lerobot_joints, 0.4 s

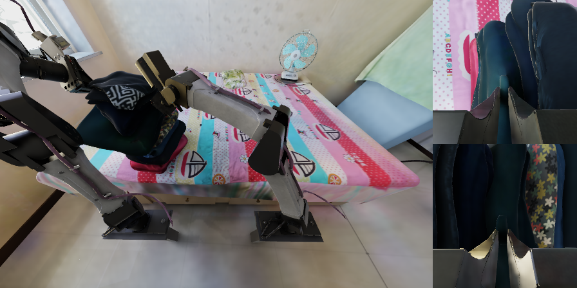R joints 59 127 135 -42 26 76, 350 218 300, 76 42 -50, -13 -65 -75, 9. L joints 40 109 131 -72 47 16, 392 458 353, 80 -28 -52, -8 -93 37, 10. Camera -86 -9 567, 67 1 -75, 1 -100 0
{"right_j1.pos": 59.0, "right_j2.pos": 126.6, "right_j3.pos": 135.2, "right_j4.pos": -42.1, "right_j5.pos": 26.1, "right_j6.pos": 75.6, "right_grip.pos": 11, "left_j1.pos": 40.3, "left_j2.pos": 109.4, "left_j3.pos": 131.0, "left_j4.pos": -71.9, "left_j5.pos": 47.3, "left_j6.pos": 16.1, "left_grip.pos": 11}

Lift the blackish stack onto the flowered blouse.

{"right_j1.pos": 60.0, "right_j2.pos": 125.5, "right_j3.pos": 129.5, "right_j4.pos": -37.9, "right_j5.pos": 31.9, "right_j6.pos": 73.0, "right_grip.pos": 0, "left_j1.pos": 40.7, "left_j2.pos": 110.1, "left_j3.pos": 118.4, "left_j4.pos": -67.3, "left_j5.pos": 53.0, "left_j6.pos": 17.8, "left_grip.pos": 0}
